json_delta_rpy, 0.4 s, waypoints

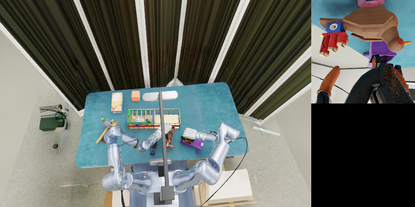R 299 -222 59, -50 30 -81, 51 86 1, 23, tips -36 94 114, -58 114 139, -43 77 79, -57 76 66, -73 78 57. L 321 -104 128, -41 -64 -65, 87 -49 -6, 85, tips 19 75 136, 32 153 142, 30 84 80, 44 81 69, 59 84 56. Camera -103 22 1354, 51 -1 -86, -6 -100 -2

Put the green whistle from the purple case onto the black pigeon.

{"right": {"rotation": {"roll": -0.1, "pitch": 0.1, "yaw": -0.1}, "grip": 0.00, "thumb": {"thumb_x": 1.7, "thumb_y": 1.7, "thumb_z": -3.1}, "index": {"index_x": 0.7, "index_y": -4.2, "index_z": -1.5}, "little": {"little_x": 0.1, "little_y": 0.0, "little_z": -0.1}}, "left": {"position": {"x": 0.6, "y": -0.2, "z": -0.7}, "rotation": {"roll": 0.0, "pitch": -0.1, "yaw": -0.7}, "grip": 0.90, "thumb": {"thumb_x": 0.0, "thumb_y": 0.3, "thumb_z": -0.2}, "index": {"index_x": 0.1, "index_y": -0.3, "index_z": 0.1}, "little": {"little_x": 0.0, "little_y": 0.0, "little_z": -0.1}}}
